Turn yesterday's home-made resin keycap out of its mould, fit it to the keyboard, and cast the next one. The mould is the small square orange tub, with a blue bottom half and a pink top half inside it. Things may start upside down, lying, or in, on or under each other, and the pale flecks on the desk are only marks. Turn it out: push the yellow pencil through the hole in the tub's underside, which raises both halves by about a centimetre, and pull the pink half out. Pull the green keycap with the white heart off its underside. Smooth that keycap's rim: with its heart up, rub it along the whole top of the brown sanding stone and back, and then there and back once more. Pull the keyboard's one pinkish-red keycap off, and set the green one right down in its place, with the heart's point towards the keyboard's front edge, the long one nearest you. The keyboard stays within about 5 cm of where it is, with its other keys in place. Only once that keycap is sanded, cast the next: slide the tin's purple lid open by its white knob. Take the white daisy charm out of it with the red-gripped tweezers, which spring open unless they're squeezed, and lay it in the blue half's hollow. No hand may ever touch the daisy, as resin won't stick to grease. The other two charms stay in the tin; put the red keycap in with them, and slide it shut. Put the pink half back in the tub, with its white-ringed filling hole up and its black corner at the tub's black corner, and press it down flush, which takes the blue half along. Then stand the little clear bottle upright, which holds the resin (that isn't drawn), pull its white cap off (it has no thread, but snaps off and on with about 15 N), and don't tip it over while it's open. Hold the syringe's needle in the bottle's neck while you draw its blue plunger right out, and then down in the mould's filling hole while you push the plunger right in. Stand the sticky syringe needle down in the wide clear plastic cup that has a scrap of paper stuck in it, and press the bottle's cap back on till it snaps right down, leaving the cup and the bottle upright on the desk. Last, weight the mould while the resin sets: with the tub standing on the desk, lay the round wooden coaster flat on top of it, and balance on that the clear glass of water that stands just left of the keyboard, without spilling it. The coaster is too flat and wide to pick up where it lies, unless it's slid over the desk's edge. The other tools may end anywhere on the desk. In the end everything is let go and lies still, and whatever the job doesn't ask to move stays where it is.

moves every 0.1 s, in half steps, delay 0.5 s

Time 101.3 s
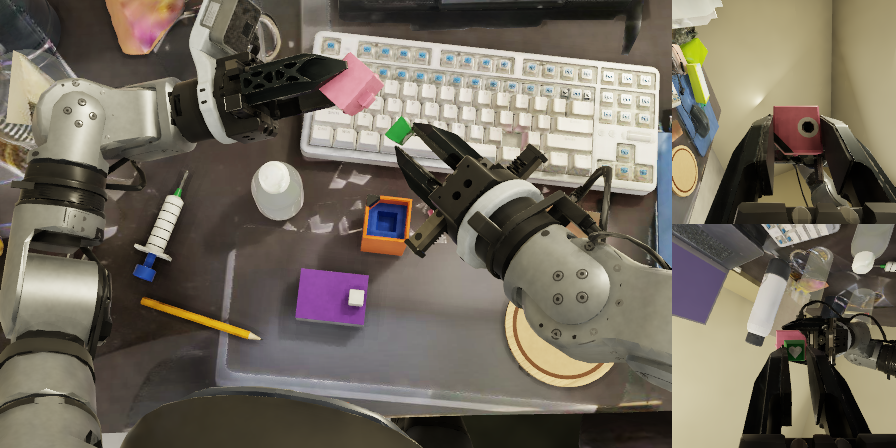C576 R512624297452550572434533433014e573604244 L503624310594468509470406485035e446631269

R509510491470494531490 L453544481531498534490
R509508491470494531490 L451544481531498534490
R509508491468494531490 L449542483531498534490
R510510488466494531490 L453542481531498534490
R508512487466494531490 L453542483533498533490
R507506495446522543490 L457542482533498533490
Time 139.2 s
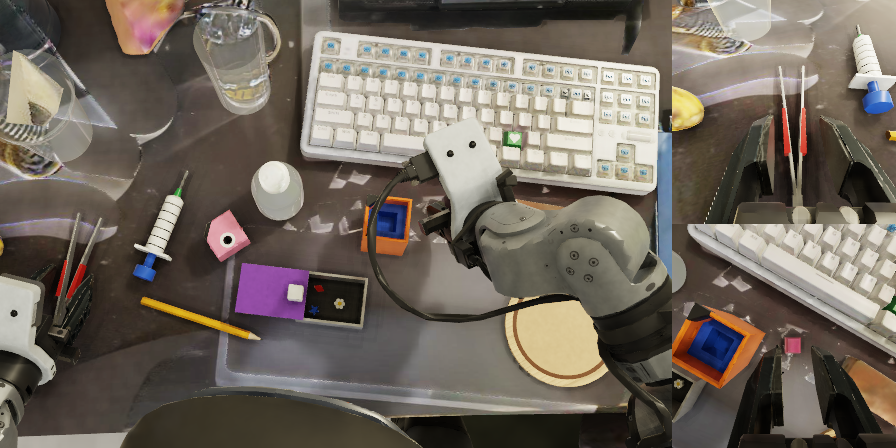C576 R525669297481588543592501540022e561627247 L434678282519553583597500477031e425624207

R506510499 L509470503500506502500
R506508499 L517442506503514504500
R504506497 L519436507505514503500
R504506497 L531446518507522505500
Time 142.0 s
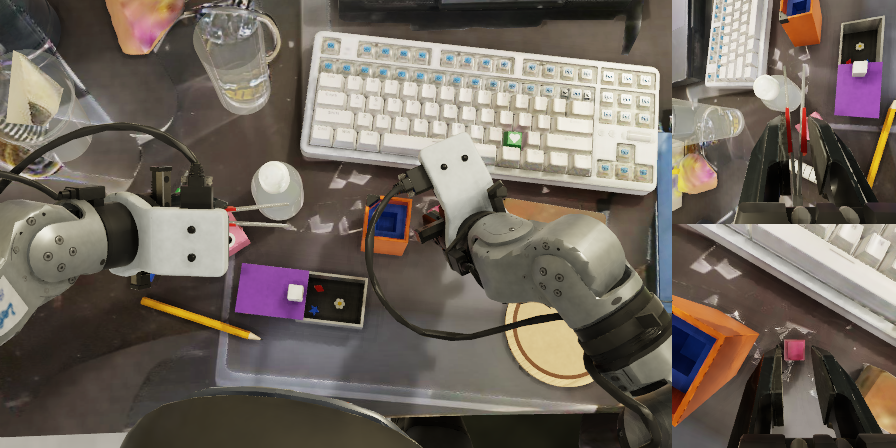C576 R526678297481588543592500540022e560629245 L476653289557577528495537407016e416607246

L524508486500526540500
L526506486500526538500
L526508486500524538500
L525508488500524538500
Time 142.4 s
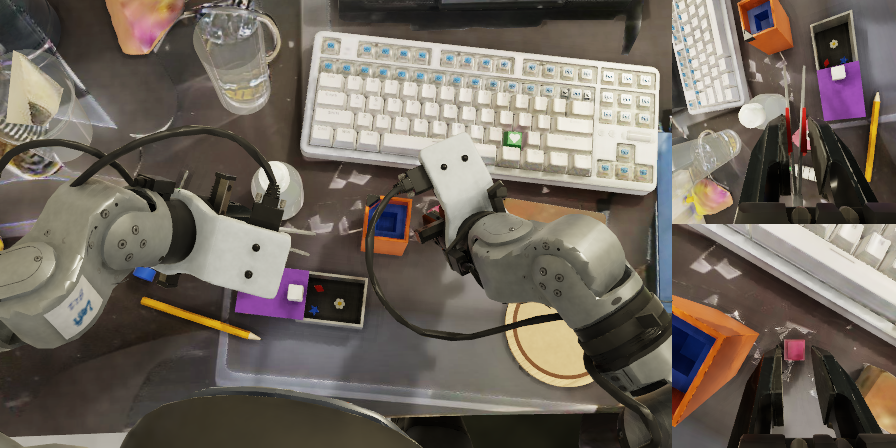C576 R526678297481588543592500540022e560629245 L482654286544589516469532410016e423612258

L527504492502524538500
L527508492502524538500
L525510494501522534500
L518506501504516524500
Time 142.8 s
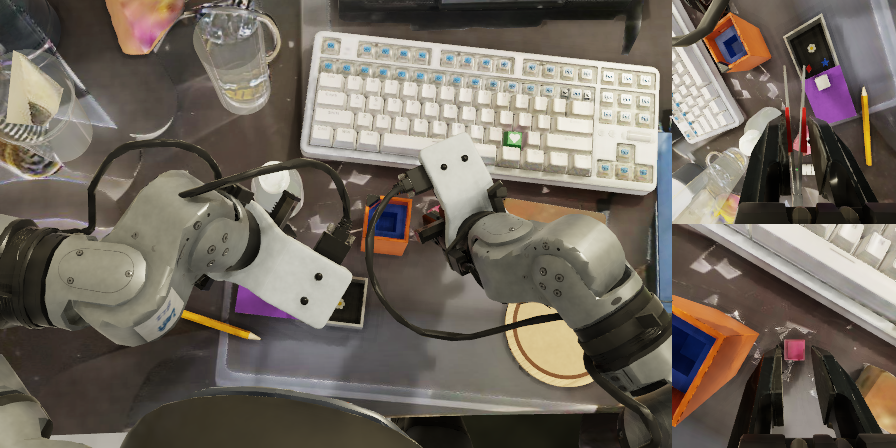C576 R526678297481588543592500540022e560629245 L488655282528596510449523417016e433612270

L509508507504506512500e531478507
L507512509505502503500e517484504
L505514505
L507512507
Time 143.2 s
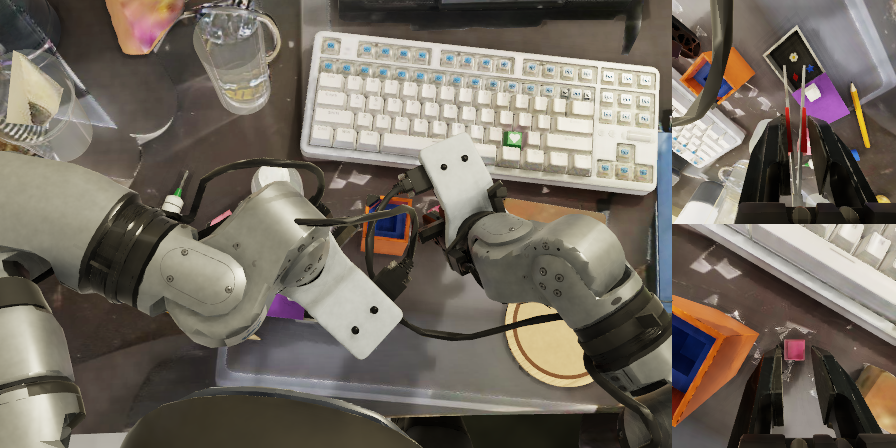C576 R526678297481588543592500540022e560629245 L494657278504600505430507429016e450607280

L507510507
L509510505504502499500
L509508507
L510502511
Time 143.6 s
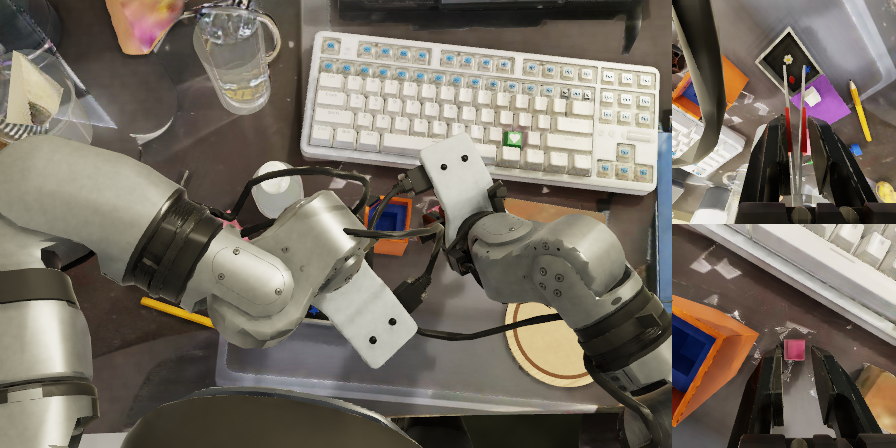C576 R526678297481588543592500540022e560629245 L494660278496600505426501433016e456605281

L510496513
L512492510506502497500
L512492510
L510492511
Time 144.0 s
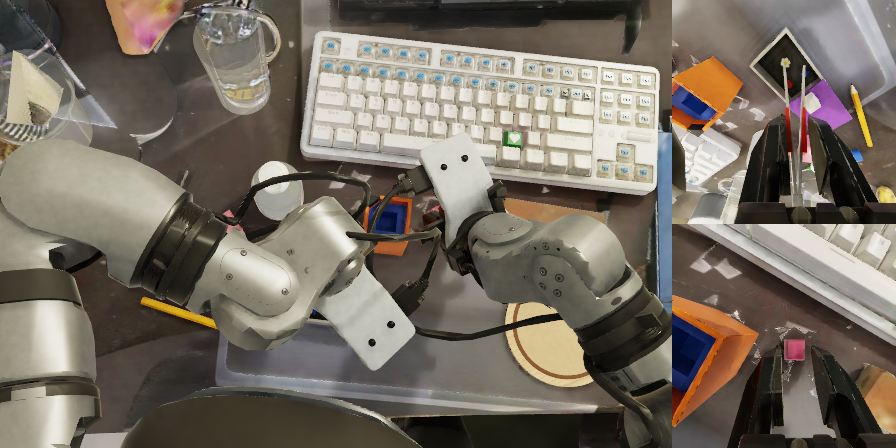C576 R526678297481588543592500540022e560629245 L494663277495600504426499432016e456607281

L510492511
L510492511
L510492511
L510492511
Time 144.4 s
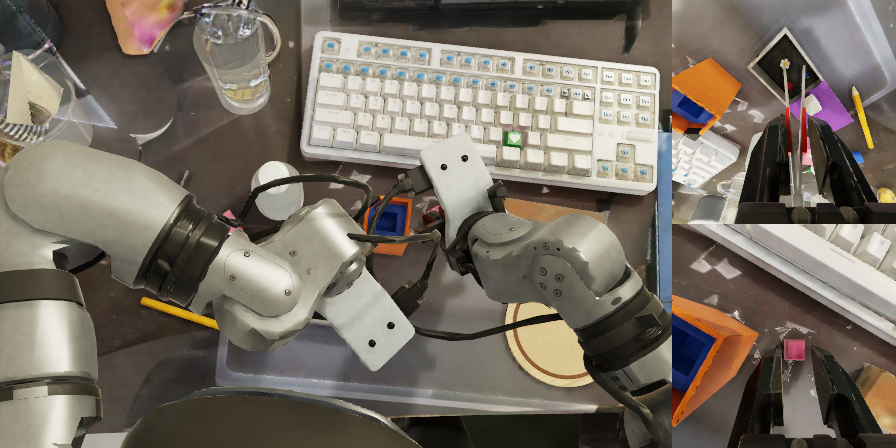C576 R526678297481588543592500540022e560629245 L494664277494600504426499432016e457607281

L510492511
L510492511
L509492509
L507494507
L507494505
L505494505
L505494505
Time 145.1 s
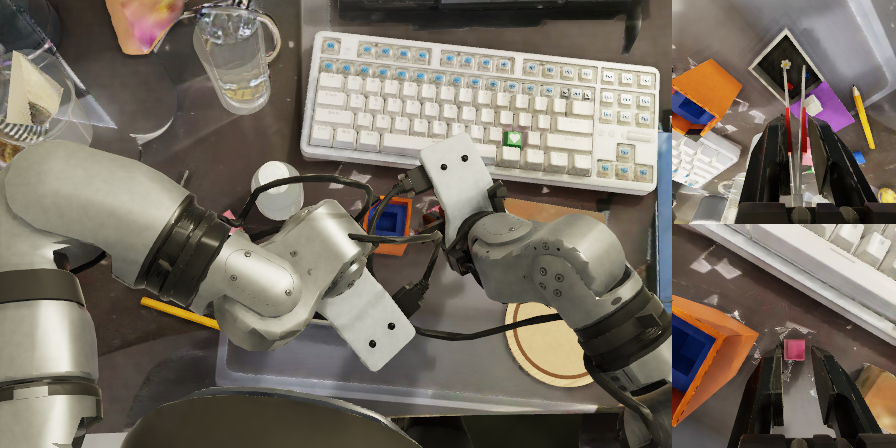C576 R526678297481588543592500540022e560629245 L494664278495600505426499433016e457607281

L505494505
L505494505
L505494505
L505494505
L505496503
L505498503
L502498502
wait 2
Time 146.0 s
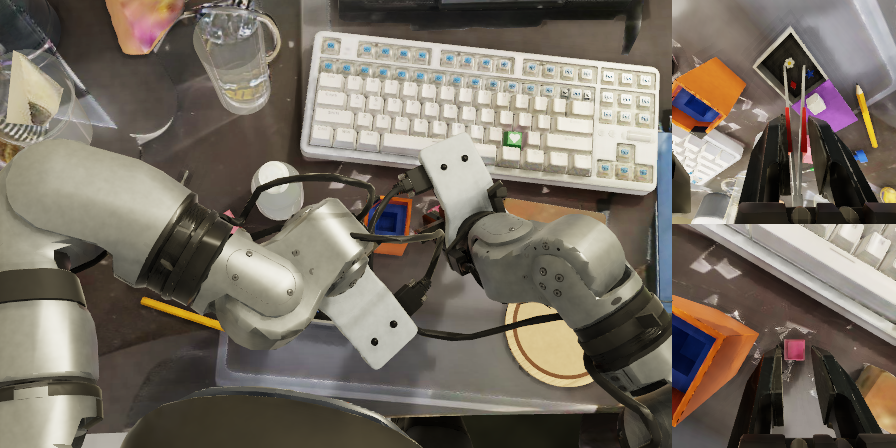C576 R526678297481588543592500540022e560629245 L495663278495600506426500433016e457607281

hold
R500500500500500500478
R500500500500500500478
R500500500500500500488
R500500500500500500488
R500500500500500500488
hold
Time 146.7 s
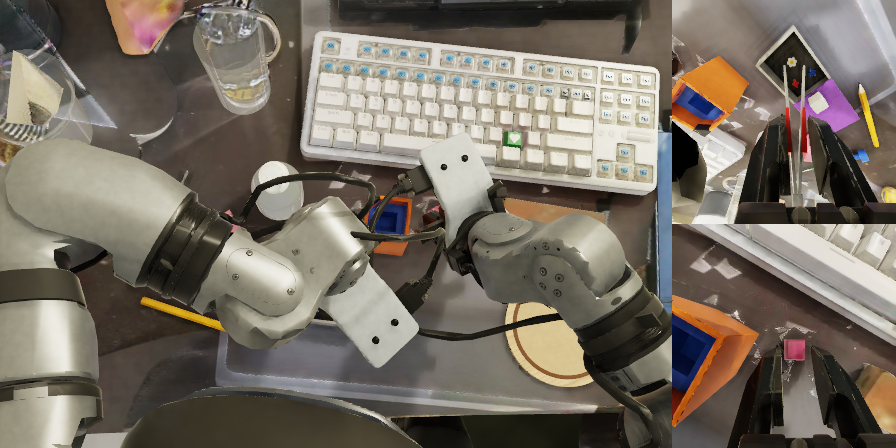C576 R526678297481588543592500540018e560629245 L495663279496600507426501433016e457607281

hold
R513466494
R526430486502502500490
R543428475
R550444470505498505490
R558464471
R552466472505496505490
R553466478507496503490
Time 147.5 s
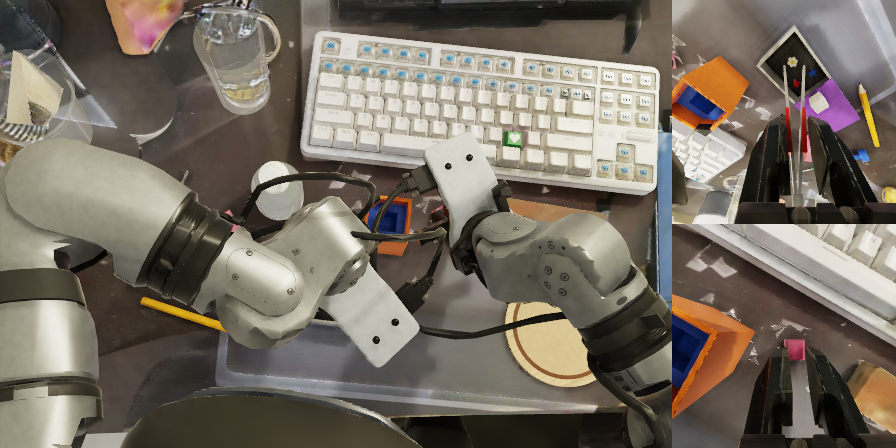C576 R528676296482589543592499539013e562628244 L495663279496600507426501433016e457607281

R558466481508498501490
R535474491508498501490
R530476495508498501490
R527480494506498501490
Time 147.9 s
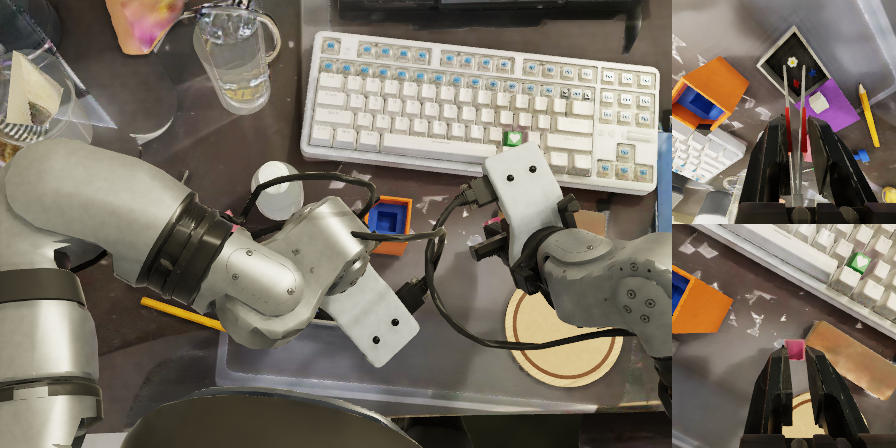C576 R538669291483589543593499538013e569623239 L495663279496600507426501433016e457607281

R533480493
R523482494
R520484497
R518486499
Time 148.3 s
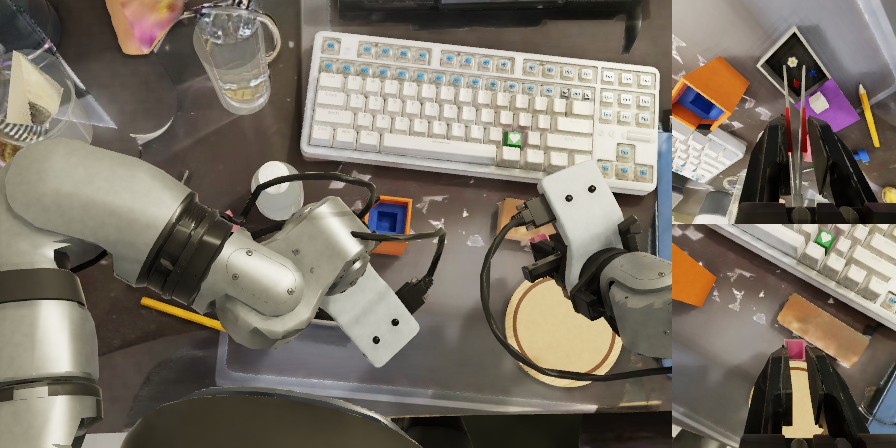C576 R547665286482588544592500538013e575616230 L495663279496600507426501433016e457607281

R518486499
R518488499
R520488497
R516488500
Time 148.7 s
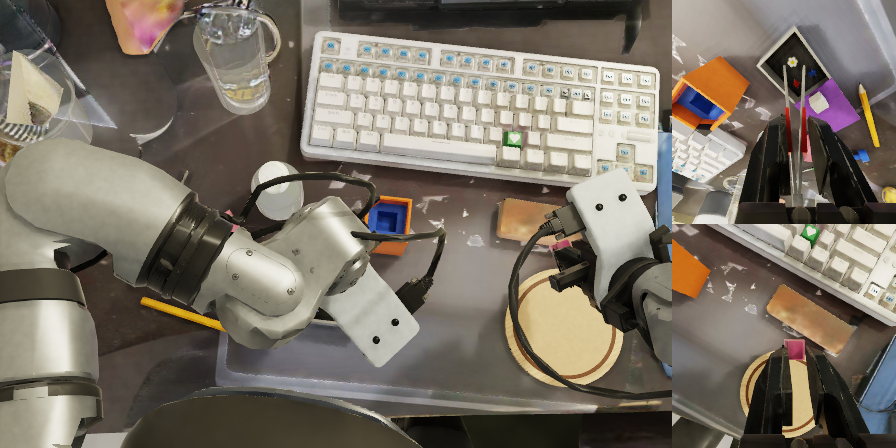C576 R552663284480587545592501538013e576612226 L495663279496600507426501433016e457607281

R512490502
R507492503
R507494503
R507496503
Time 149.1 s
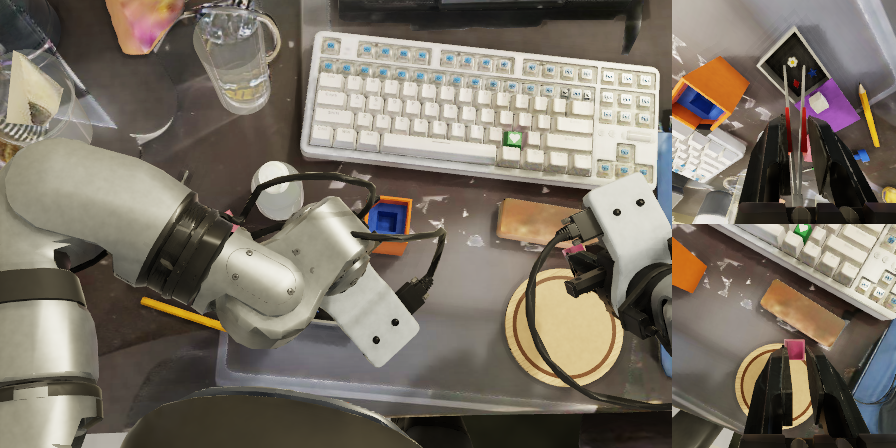C576 R555662283480587545592501539013e577609224 L495663279496600507426501433016e457607281

R507496503
R507496503
R506496501
R506496501
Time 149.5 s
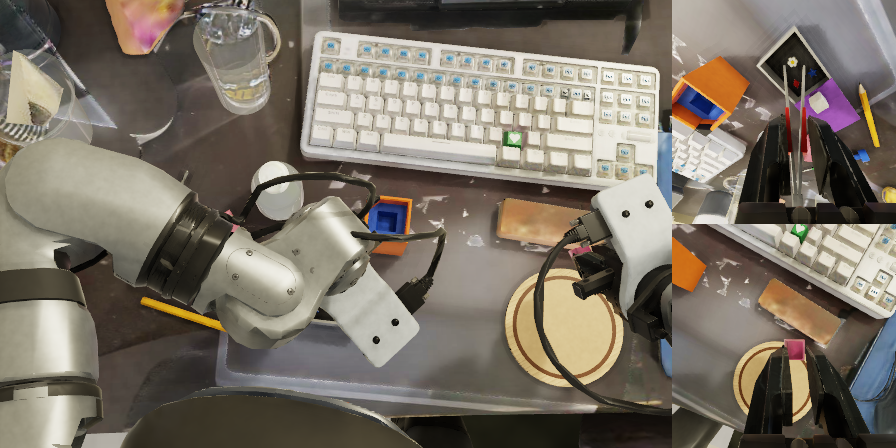C576 R556661283480587545592501539013e577608223 L495663279496600507426501433016e457607281

R504496501
R504496501
R504496501
R504496501
R504496501
R504496501
R504496501
R504496501
R504496501
R502498502
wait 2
L500502500497498496500
L502504498495498491500
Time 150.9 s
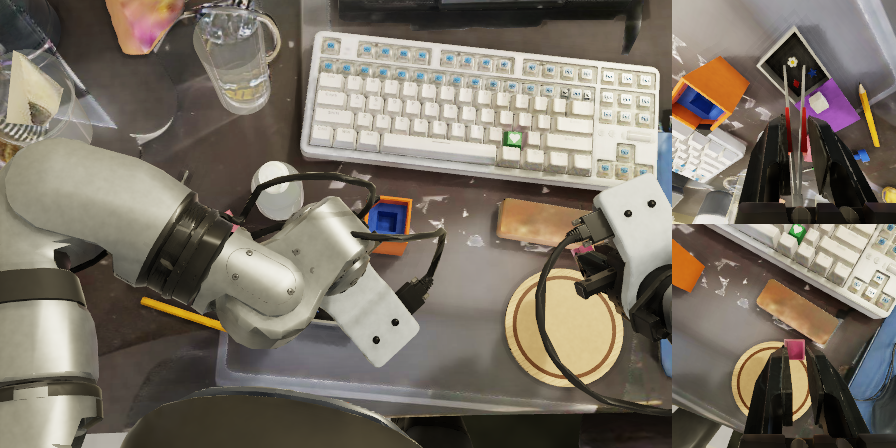C576 R556661283480587546592501539013e577608223 L495663279496600507426501433016e457607281

L500506498497498492500
L500510498
L500510498
L500512498
L498510498
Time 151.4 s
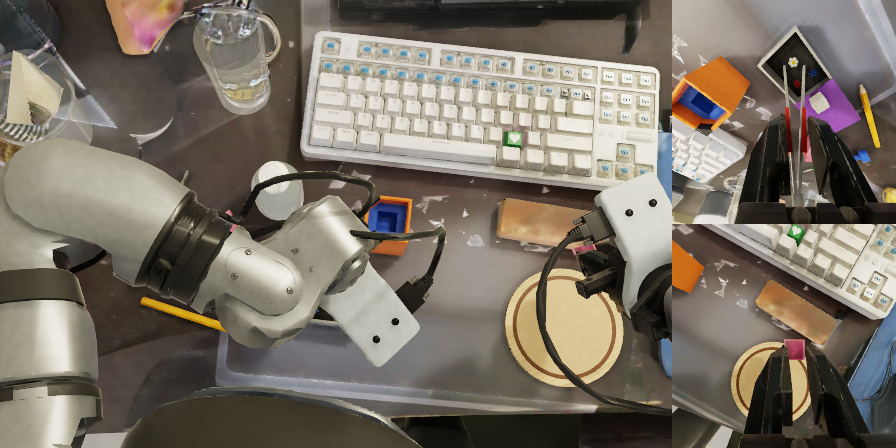C576 R556660283480587546592500539013e577608223 L495663279497600506426502433016e457607281

L496508499
L496506499
L496504499
L496504499
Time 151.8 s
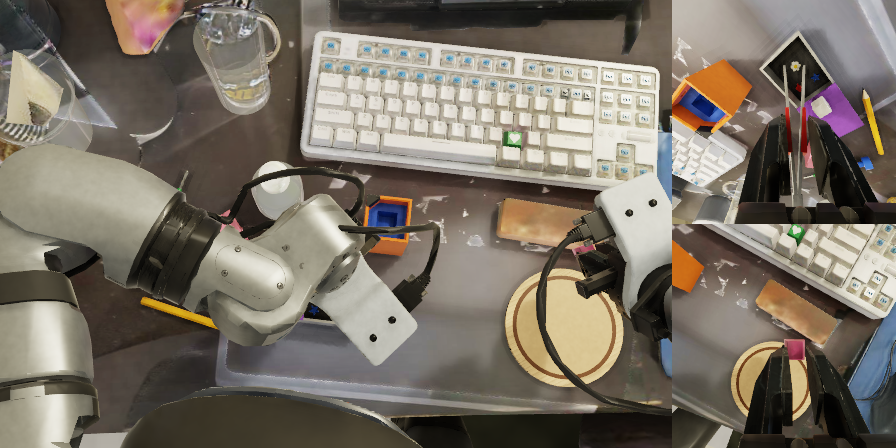C576 R556660283480587546592500539013e577608223 L496664279500600506426504432016e455608281

L496504499
L496504499
L496504499
L496504501
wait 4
L500500500500500500492
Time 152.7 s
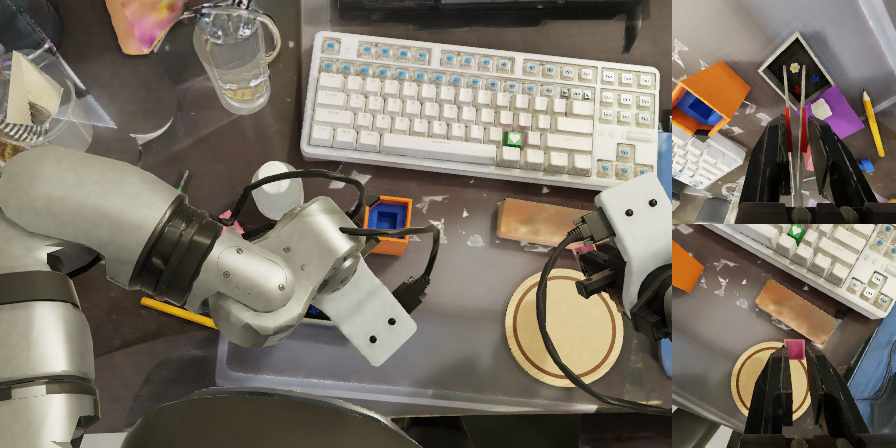C576 R556660283480587546592500539013e577608223 L496665278500600505426503432016e455609281

L500500500500500500492
L500500500500500500495
hold
hold
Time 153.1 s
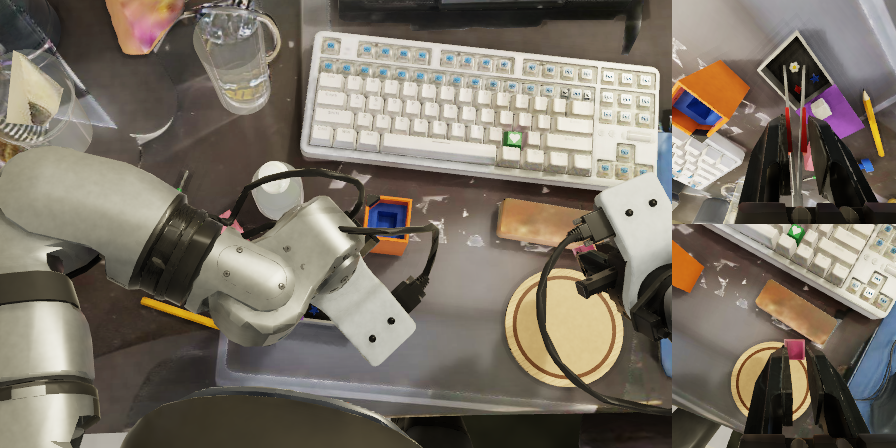C576 R556660283480587546592500539013e577608223 L496665278500600505426503432016e455609281

hold
hold
hold
hold
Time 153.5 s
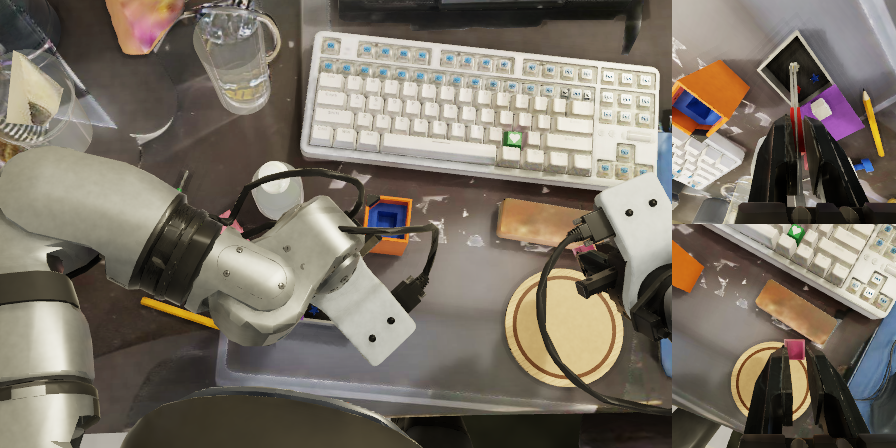C576 R556660283480587546592500539013e577608223 L496665278500600505426503432010e455609281

hold
L500490500500500500506
L500480500500500500506
L500480500
L501488496
L501496496
L501496496
L501498496
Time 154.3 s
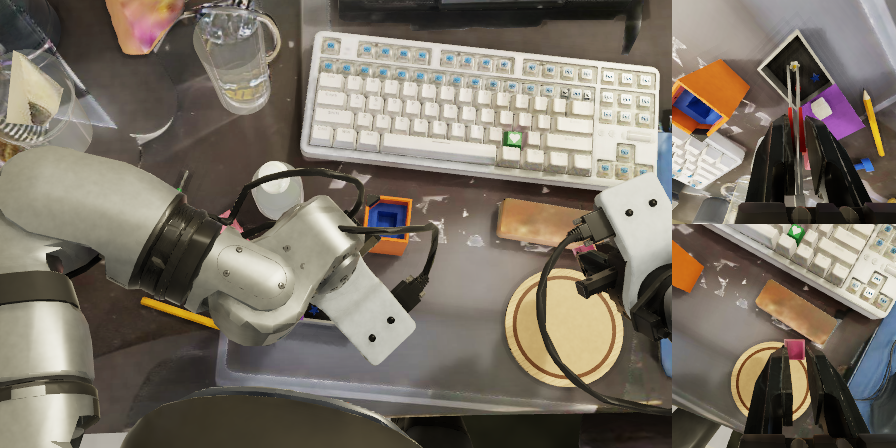C576 R556660283480587546592500539013e577608223 L495665279500600505427503432012e455609281

L502498498
L502498498
L501498496
L502498498
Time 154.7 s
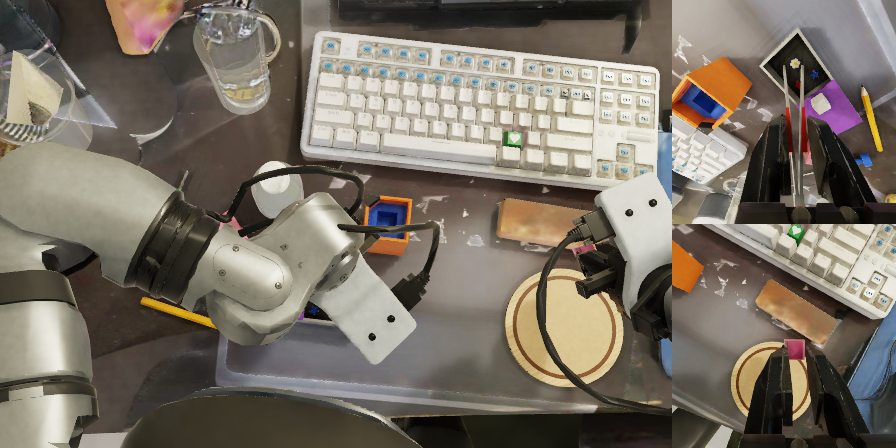C576 R556660283480587546592500539013e577608223 L495663279500600506426504433016e455607281

L501498496
L501498496
L502498498
L501498496
L501498496
L501498496
L501498496
L501498496
L502498498
L502498498
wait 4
L500502500498500500500
L498506500496500501500
L496510501
L496512501
L496512501
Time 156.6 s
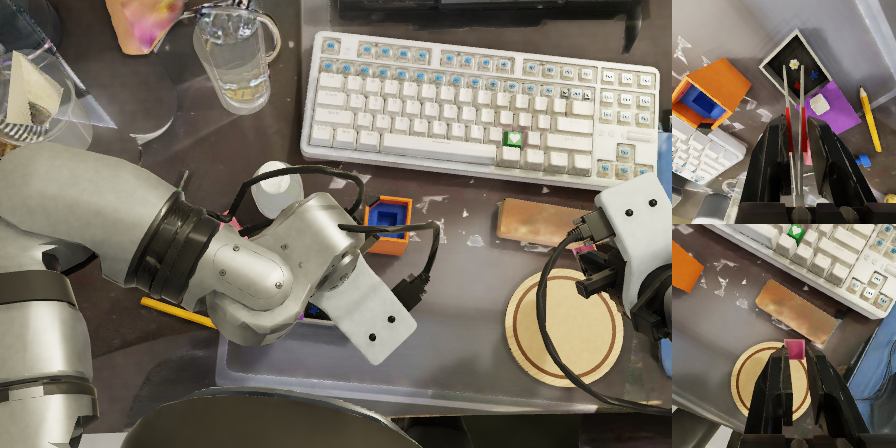C576 R556660283480587546592500539013e577608223 L495663279500600505426503432016e455607281

L498512502
L498510502
L498506502
L498504502
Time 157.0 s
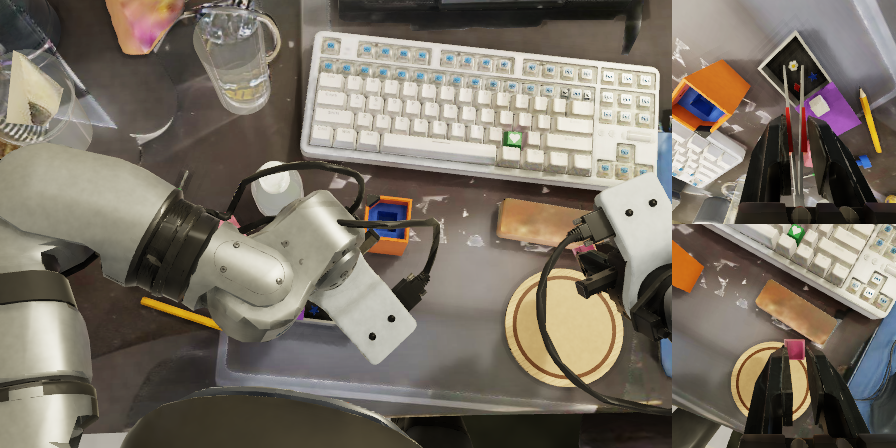C576 R556660283480587546592500539013e577608223 L496663278500600504426502433016e455608281

L498504500
L498504500
L498504500
L498504500
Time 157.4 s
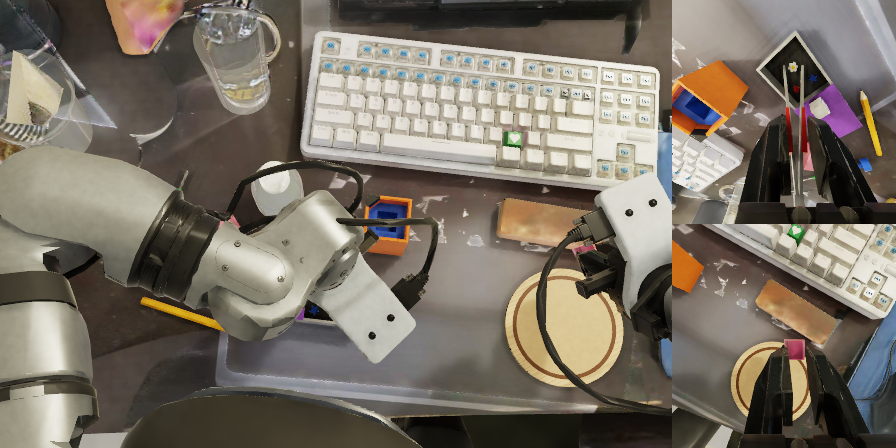C576 R556660283480587546592500539013e577608223 L495665278499600503427502432016e455608281

L498504500
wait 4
L500500500500500500493
L500500500500500500493
L500500500500500500495
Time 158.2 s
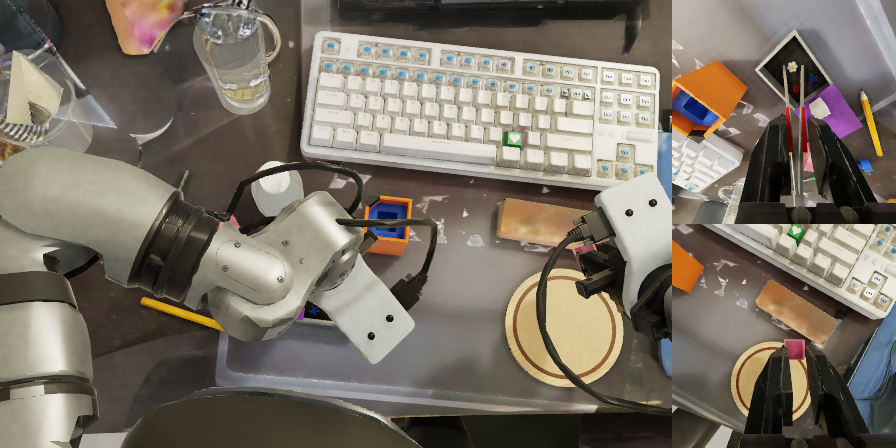C576 R556660283480587546592500539013e577608223 L495665278499600503427502432016e455609281

hold
hold
hold
hold
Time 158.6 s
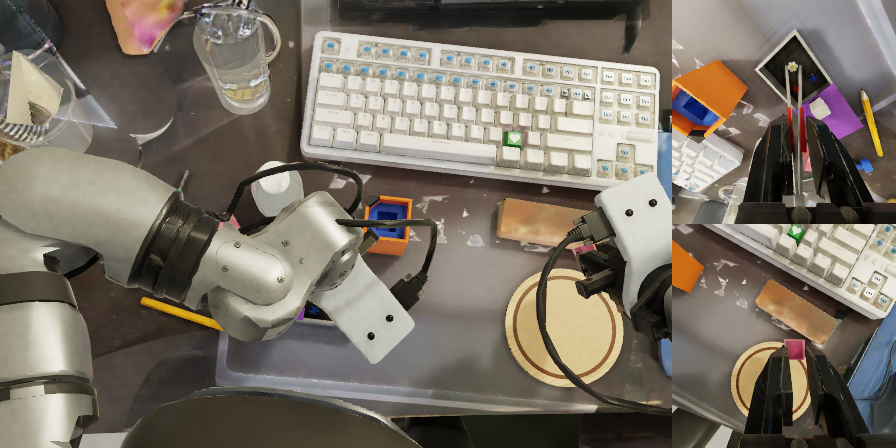C576 R556660283480587546592500539013e577608223 L495665278499600504427502432012e455609281

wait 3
L500490500500500500505
L500480500500500500505
L500480500
L500488500
L498496498
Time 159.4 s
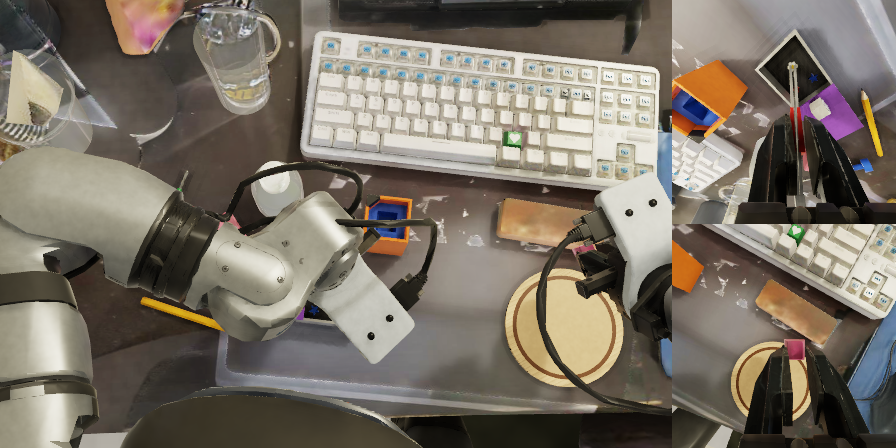C576 R556660283480587546592500539013e577608223 L495665278499600504426502432010e455609281

hold
hold
hold
hold
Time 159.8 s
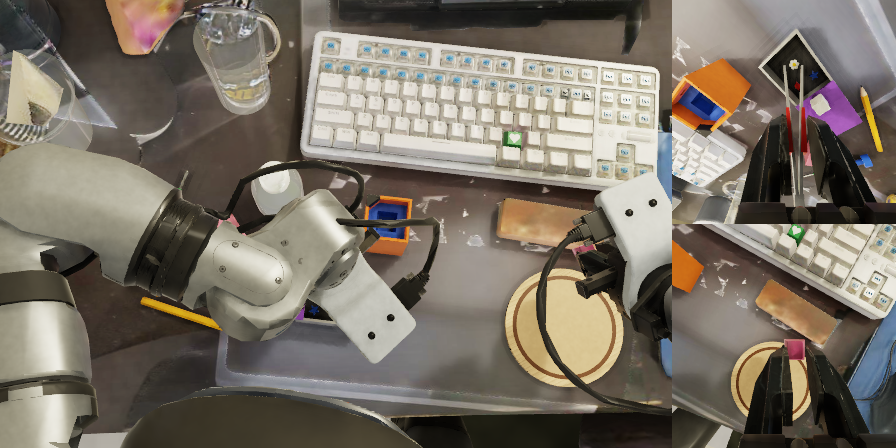C576 R556660283480587546592500539013e577608223 L495663279500600504426503433015e455608281

hold
hold
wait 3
L500504502
L500508502
